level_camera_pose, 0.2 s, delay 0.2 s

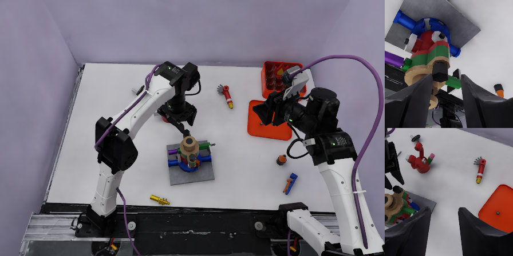R 207 626 450, -53 31 79, 85 14 51, 34. L -22 788 475, 0 100 4, 66 -3 75, 35. Camera 965, 0 86 51, 100 0 0
R552656362447531579585514551034 L495697369500600504566497575035

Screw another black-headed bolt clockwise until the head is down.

L494701366501600501566499575036
